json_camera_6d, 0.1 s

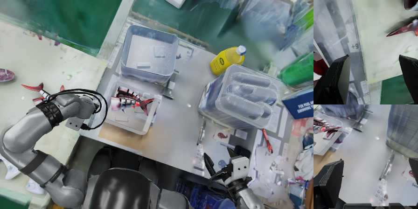R 201 160 655, -29 -67 68, 96 -16 25, 80. L -269 -8 748, -30 -11 95, -83 -45 -32, 58. Camera 843, 16 -18 -97
{"right": {"position": [0.201, 0.160, 0.655], "rotation": [0.053, -0.724, -0.688, 0.955, -0.164, 0.246], "gripper": 0.080}, "left": {"position": [-0.269, -0.008, 0.748], "rotation": [-0.466, 0.884, -0.042, -0.831, -0.454, -0.321], "gripper": 0.058}}

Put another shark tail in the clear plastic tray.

{"right": {"position": [0.200, 0.160, 0.655], "rotation": [0.052, -0.724, -0.688, 0.955, -0.165, 0.246], "gripper": 0.080}, "left": {"position": [-0.283, -0.013, 0.743], "rotation": [-0.292, 0.956, -0.015, -0.898, -0.280, -0.340], "gripper": 0.058}}
